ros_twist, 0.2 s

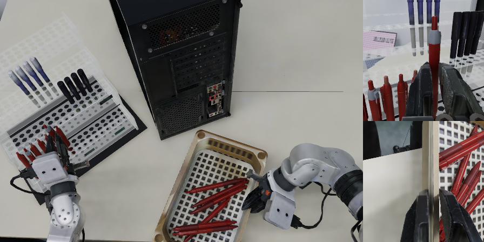R 213 -76 76, -33 56 -76, 29 83 49, 9. L 329 342 162, 94 34 5, 34 -94 -1, 8. Camera 20 3 868, 45 8 -89, 5 -100 -7

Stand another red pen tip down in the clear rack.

right_twist: {linear: {x: 0.000, y: 0.000, z: 0.000}, angular: {x: 0.00, y: 0.00, z: 0.00}}
right_gripper: {position: 0.000}
left_twist: {linear: {x: 0.002, y: -0.002, z: -0.027}, angular: {x: 0.00, y: 0.00, z: 0.00}}
left_gripper: {position: 0.000}
